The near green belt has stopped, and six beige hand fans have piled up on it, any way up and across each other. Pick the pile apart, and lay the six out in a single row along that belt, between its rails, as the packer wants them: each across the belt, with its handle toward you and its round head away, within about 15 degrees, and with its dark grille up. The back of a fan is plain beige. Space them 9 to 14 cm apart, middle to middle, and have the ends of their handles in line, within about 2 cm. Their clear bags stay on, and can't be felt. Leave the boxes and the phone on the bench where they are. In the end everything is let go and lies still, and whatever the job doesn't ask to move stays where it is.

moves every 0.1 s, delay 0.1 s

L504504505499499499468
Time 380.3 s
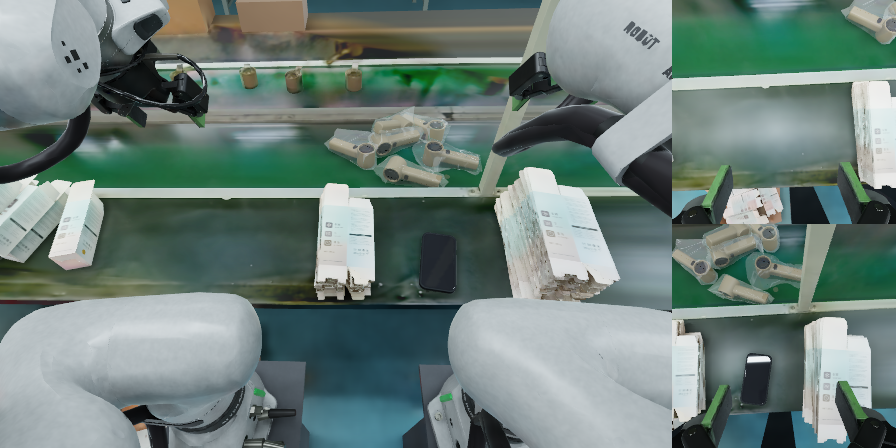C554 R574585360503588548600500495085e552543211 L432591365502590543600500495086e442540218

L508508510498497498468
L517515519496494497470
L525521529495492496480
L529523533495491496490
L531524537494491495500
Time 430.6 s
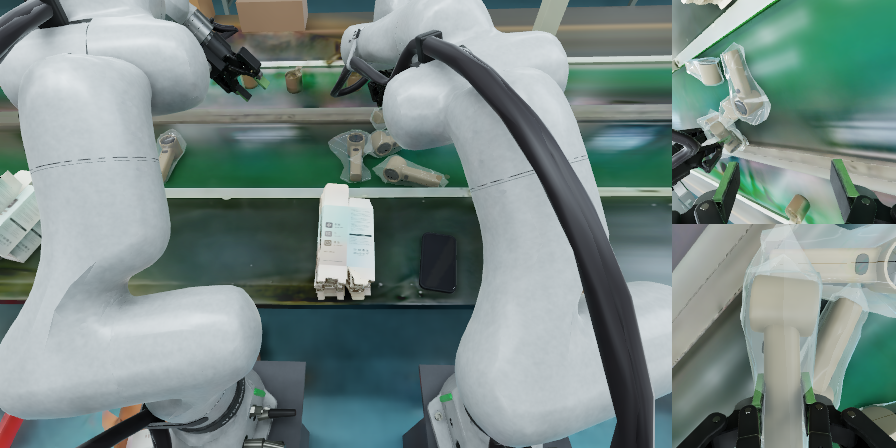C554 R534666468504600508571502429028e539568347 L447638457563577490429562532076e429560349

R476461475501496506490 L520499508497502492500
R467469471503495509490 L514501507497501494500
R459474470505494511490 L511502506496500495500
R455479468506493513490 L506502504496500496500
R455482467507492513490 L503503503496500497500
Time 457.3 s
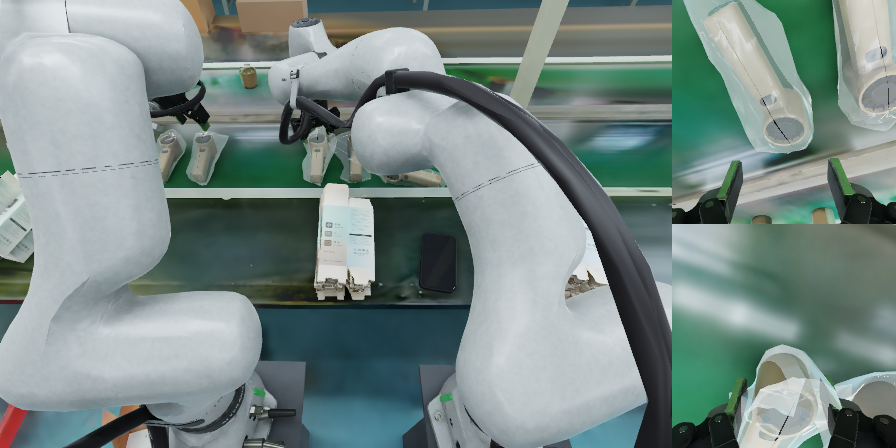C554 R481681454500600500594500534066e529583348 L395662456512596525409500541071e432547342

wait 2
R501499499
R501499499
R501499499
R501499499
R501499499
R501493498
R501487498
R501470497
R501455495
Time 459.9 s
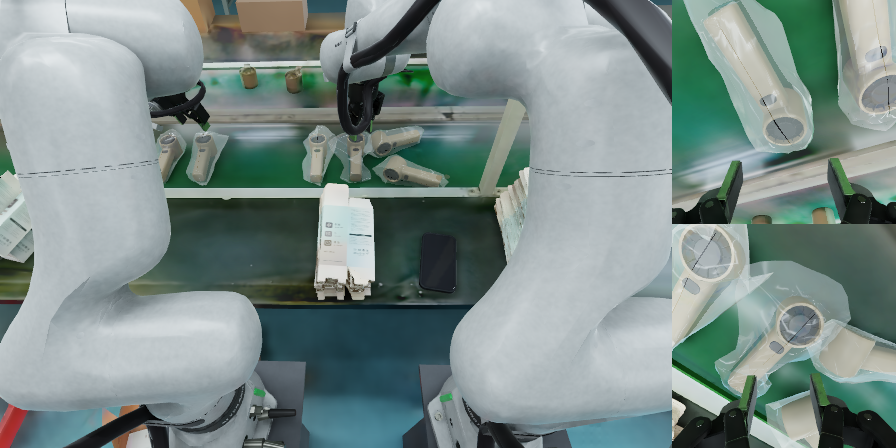C554 R514662441498600500576501565046e548547337 L395662456512596525409500541071e432547342

R531492469500485503500
R535492467500483503500
R527492472501487503500
R529492472501487503500
R529492471501486503500
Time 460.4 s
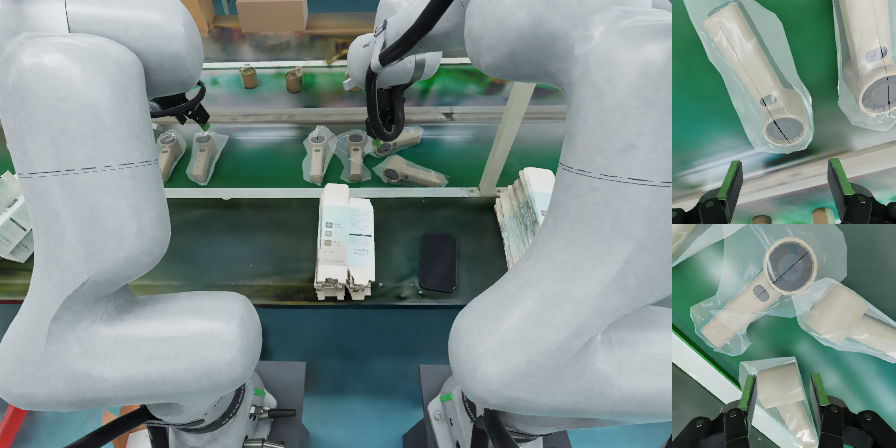C554 R528662434498600499565502576046e555540332 L395662456512596525409500541071e432547342

R533492469501484504500
R525492473501487504500
R524492474501488504500
R520491476501488503500
R517492477501489503500
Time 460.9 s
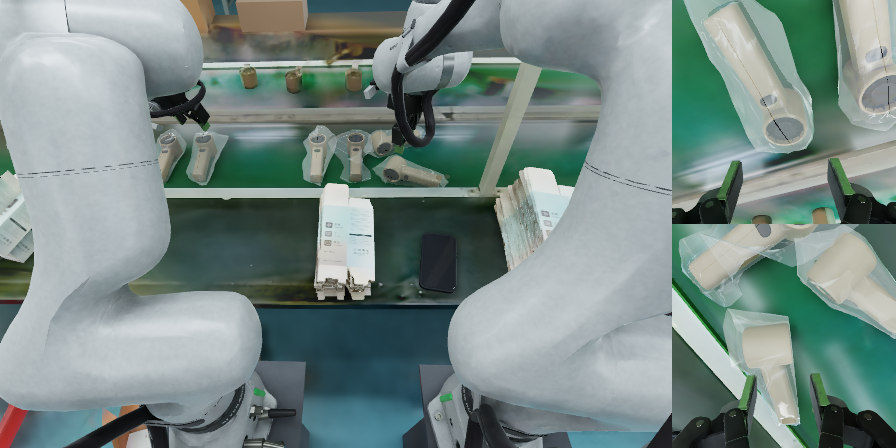C554 R541661427497600498552503585046e561536327 L395661456512596525409500541071e432547342

R514492480501490504500
R511492482501492504500
R508492485501493504500
R505492487502494503500
R502492489502495503500
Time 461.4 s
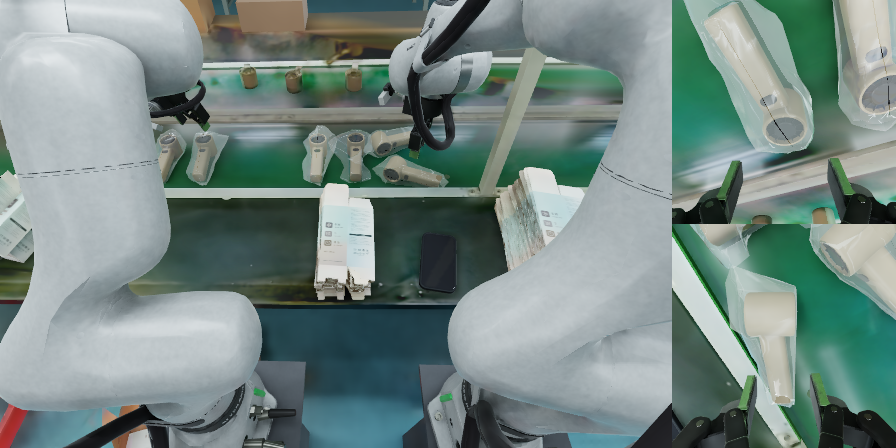C554 R549661422496600498544504590046e563533323 L395661456512596525409500541071e432547342

R501493489502495503500
R501493490501495503500
R502493490501495503500
R501493491501496503500
R498493493501497503500
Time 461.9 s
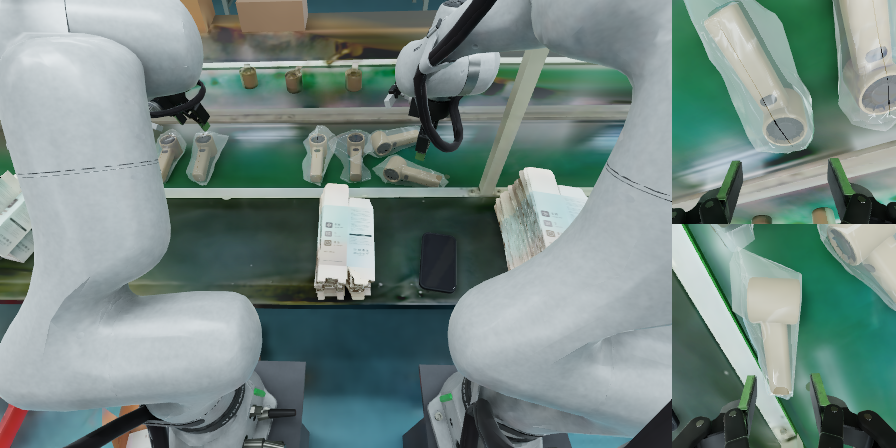C554 R552661420496600498540504592046e564532322 L395661456512596525409500541071e432547342

R495493494501498503500
R494493495501498503500
R493493495501499503500
R494493495501499503500
R495493496
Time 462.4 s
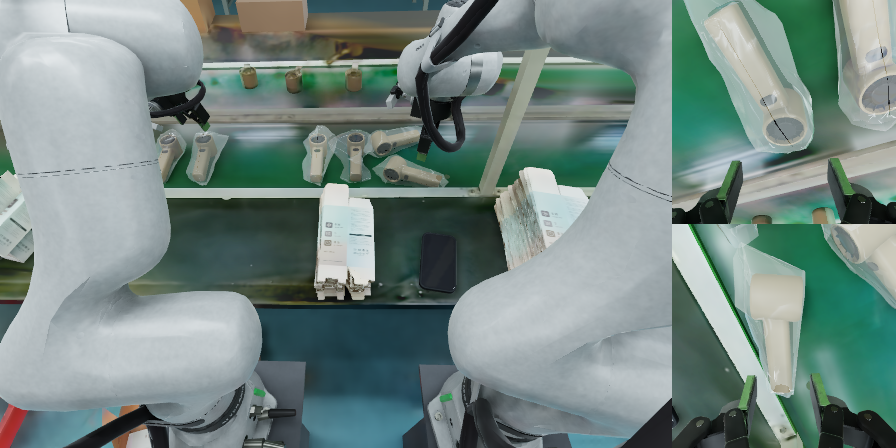C554 R552661420495600498538504592046e565531321 L395661456512596525409500541071e432547342

R498495497
R499497498
hold
hold
R500502501
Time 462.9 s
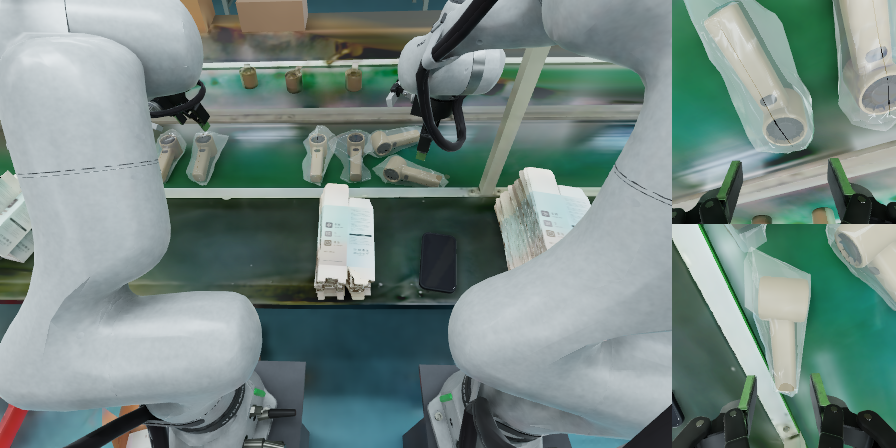C554 R551659418493600498538504593046e565530319 L395661456512596525409500541071e432547342

R500502501
R500501502
R500501502
R500501502
R500501502
R500501502
R500501502
R500501502
R500501502
R500501502
R500501502
R500501502
R500501502
R500501502
R498510503500499500506 L502499499501502500500
R496519503501499500506 L505498498501504500500
R494532504501498500506 L513495495503510499500
R493543504 L519493493505515498500
R495535502 L516493493504512498500
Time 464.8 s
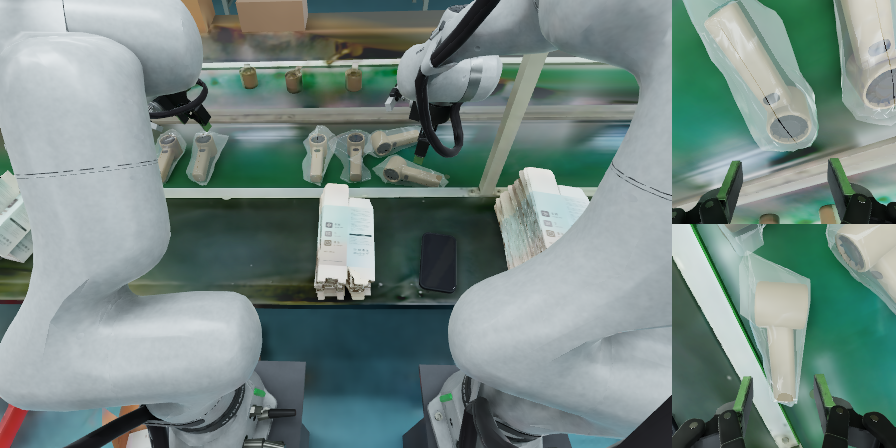C554 R550664419492600499538504593052e566532322 L397661455513596526412500547071e432546341

R497537503 L517492491505514498500
R498536504 L519490489506516498500
R499532505 L524489488507519497500
R499530504 L526489487508520497500
R499522504 L527488486509521498500
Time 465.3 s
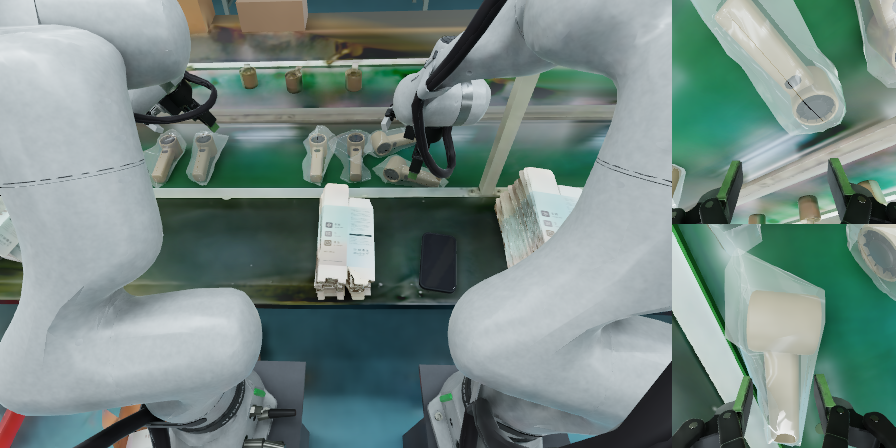C554 R548677419491600499536504593053e567538329 L406658453522593529423498564071e431542338

R500514503 L526488486510521498500
R501507503 L526488486510520499500
R501501502 L526488486510520499500
R501499502500501497460 L526488486511520499500
R501499501500501497460 L526488487511520499500
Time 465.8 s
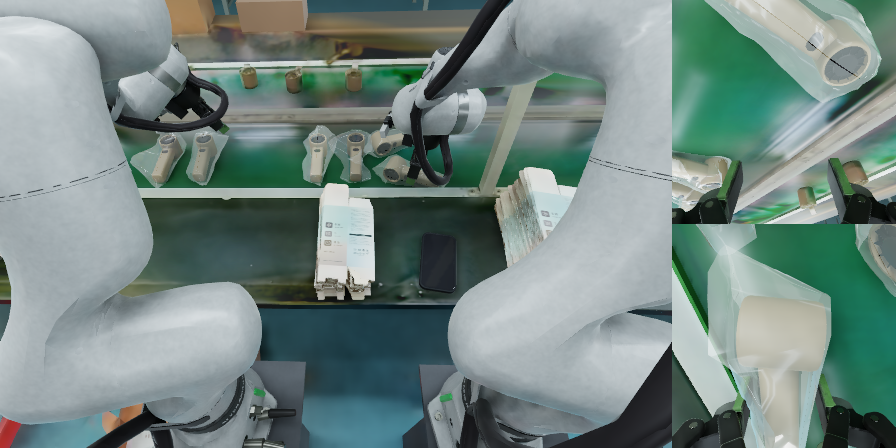C554 R548682420490600499535504593052e568541332 L417655449532589533443491582071e429537332

R501500501500501497460 L525488487512519499500
R501500500500501498460 L524488487512519499500
R501500499500500498469 L524488487513519499500
R501500498499500499472 L524488488513519499500
R501494498499500500472 L524487488514518500500
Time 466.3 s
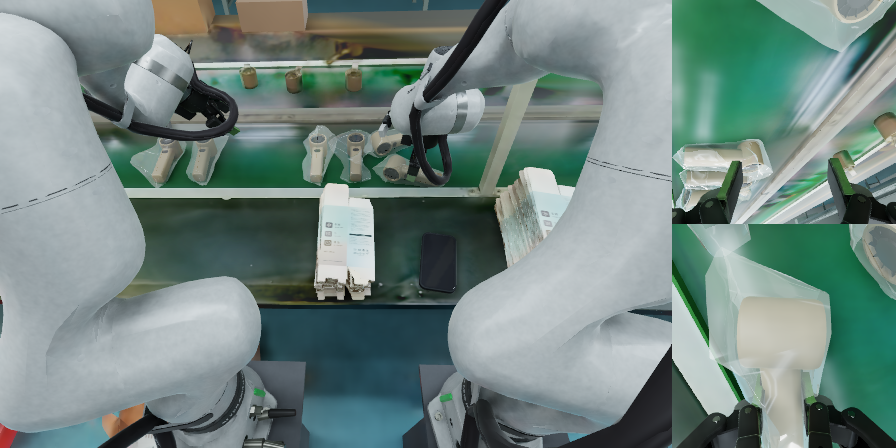C554 R548682421492600500536503593028e567541332 L428651445542583536466478591071e429533327

R501488498499500500472 L525487488514518500500
R501473497 L524487488514517500500
R500459495 L523487489514516500500
R500456494 L517489492510512499500
R489452493498503503490 L516489492510512499500
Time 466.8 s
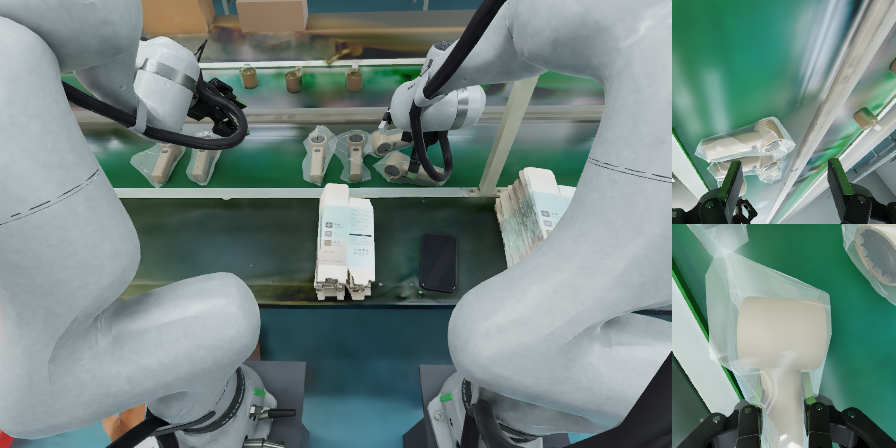C554 R548678421494600500536502593028e566540331 L438648441550577540487461591071e429530323

R479452493497506506490 L517488493511513499500
R477459492496506506490 L516488494510511498500
R468465493495508508490 L517488493510511498500
R462471495494510510490 L517487493510511497500
R455475497494512511490 L518487493510511497500
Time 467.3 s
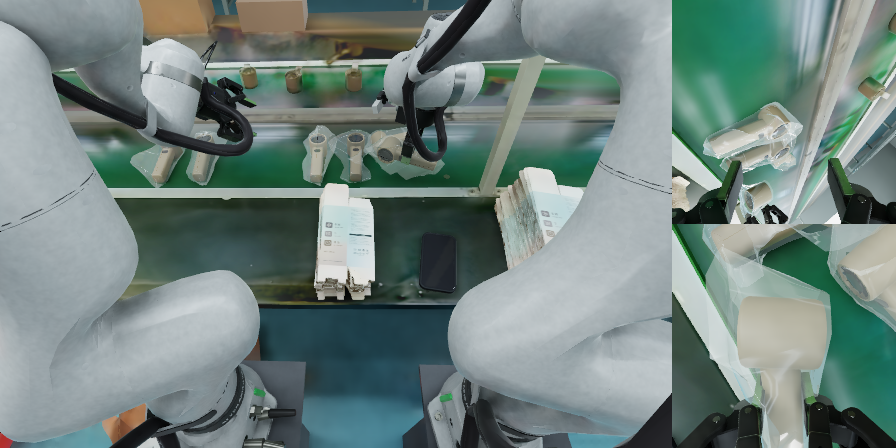C554 R541666422490599498542506591028e564535326 L444646439555573542501450586071e430528321

R451477499493513512490 L519486493511511497500
R450478501493513512490 L519486493511511497500
R448480502492513512490 L519485494512511497500
R447481503491513512490 L519485494512511498500
R446483504491513513490 L519484494512511498500
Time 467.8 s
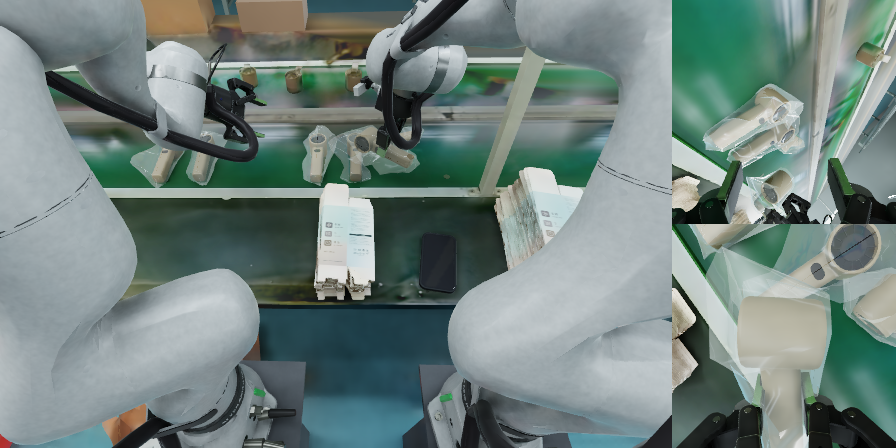C554 R525659422478597495555517582028e562535326 L451644436560567543512439578071e430527319

R446484505491513513490 L519484494512511498500
R446484506490513513490 L519484494513511497500
R446483506490512513490 L519484494513510497500
R446482507490512513490 L518484495513510497500
R459485505492509510490 L513486497509507497500
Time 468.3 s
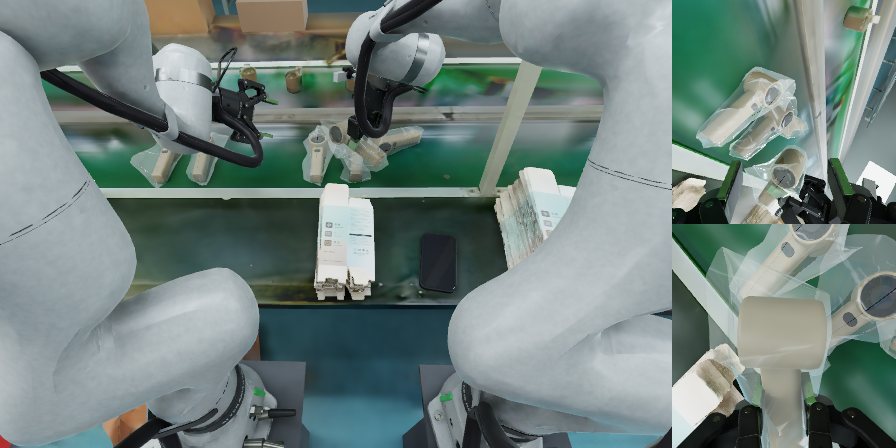C554 R507655423466593490565531570028e560537329 L458641433565561545523428565071e431525317

R463486505492508510490e494508509 L512486498508506497500
R466486504493507509490 L511486499508506497500
R468486504493506509490 L511486499508505497500
R471486504494505508490 L510486499508505496500
R475487503494505507490 L509486499507504496500
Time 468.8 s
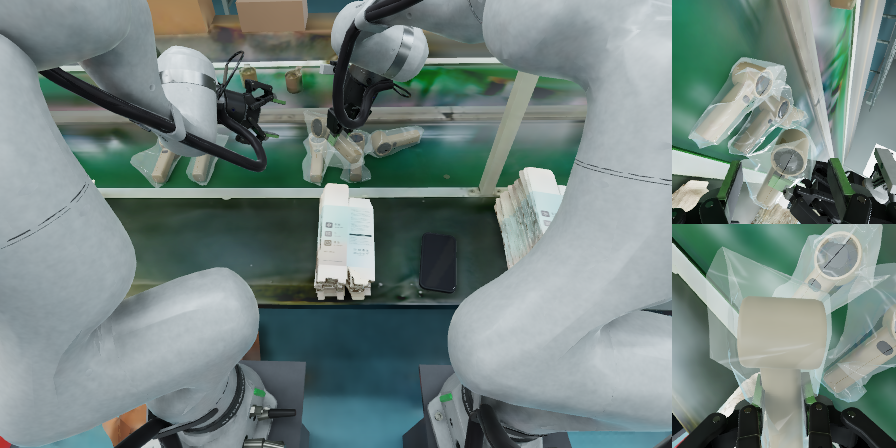C554 R494653424458590488569541560028e557540331 L462640432568558545529422556071e432525315

R479488503495504507490 L507487500505503496500
R482489502495503506490 L506487501504503496500
R484489502496503506490 L505487502504502496500
R484489501496502506490 L505487502504502496500
R484488501496502506490 L505488502504502496500
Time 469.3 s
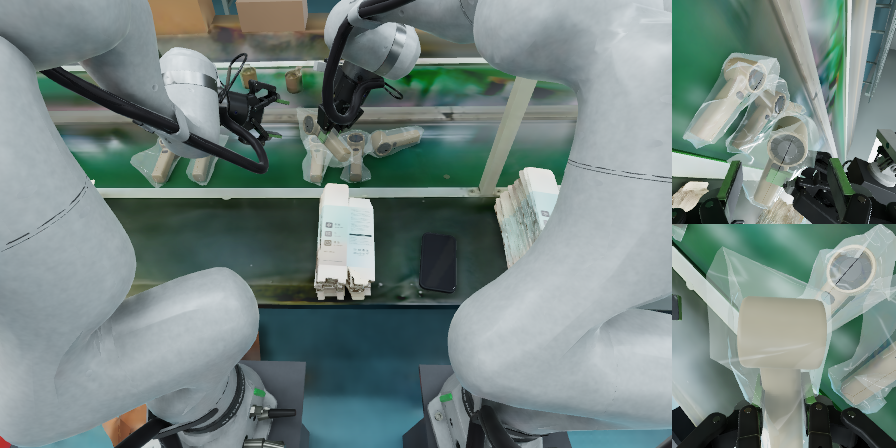C554 R489652425454588487570545555028e556542333 L465639430569556546531420551071e433524315

R483488501496502506490 L505488502504502496500
R486488500496502506490 L504488503503502496500
R489489500497501505490 L503489503502501496500
R491490500498500505490 L502489503502501496500
R492490500498500505490 L501489503501500496500
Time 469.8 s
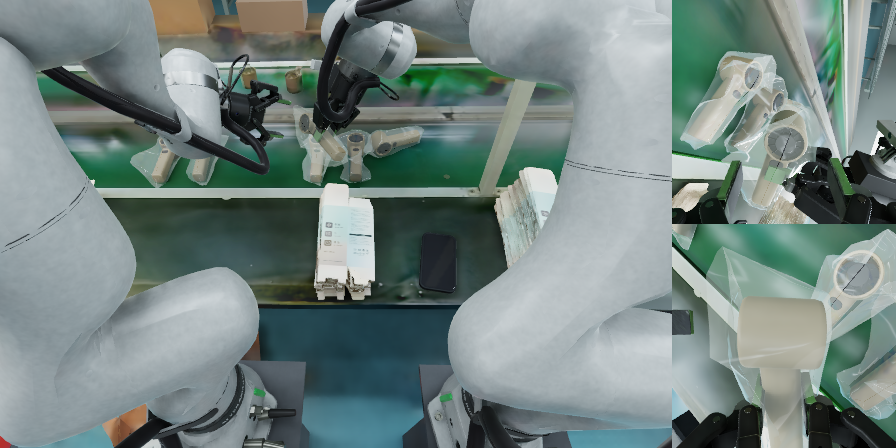C554 R486651426453587486571547553028e555542334 L466638430570555546532418548071e433524314

R493490499498500505490 L501489504501500496500
R493490499498500505490 L500490504501500496500
R494491499499499504490 L500493503
R497494500499499503490 L501496503
R499497500 L501499503
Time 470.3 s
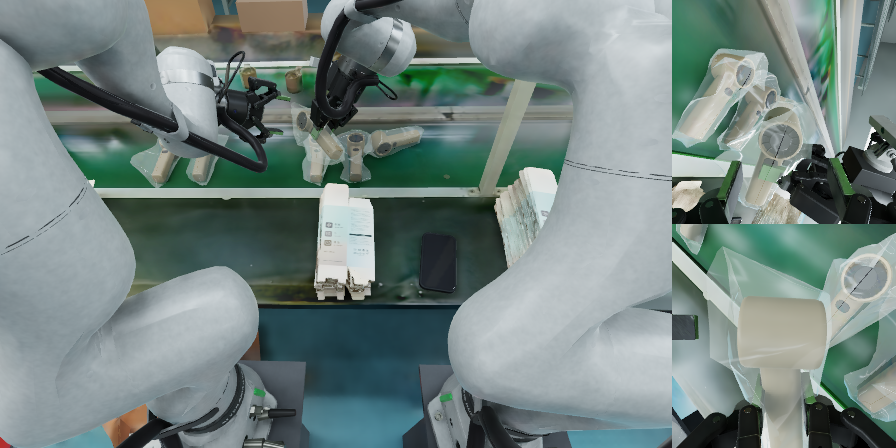C554 R484649426450585485570550551028e555542334 L466636430572552546530417547071e432524314

L501500503
R502501500 L501500503
L500501503
L500501502
L500501502
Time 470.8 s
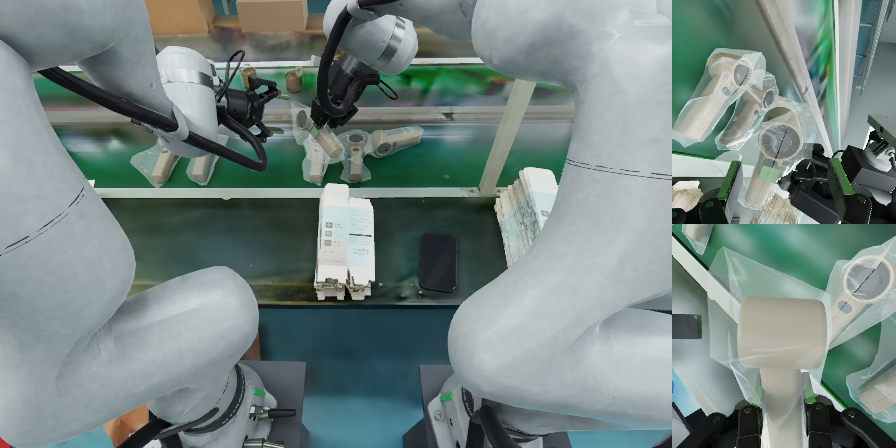C554 R485649426449584484569551551028e556543334 L466635430572551546529417547071e432524314

L500502502
L500502502
L500502501
L500502501
L500502501
L500502501
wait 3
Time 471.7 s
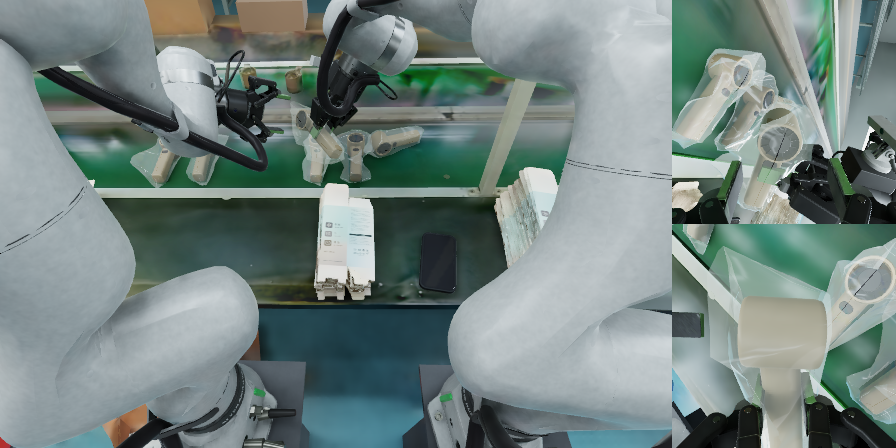C554 R484649426449584484569551552028e556543334 L466636431572551546529417547071e432524314

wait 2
L505504501
L509508502
L517514505499501501500
L523519509
L527523515
L530526519
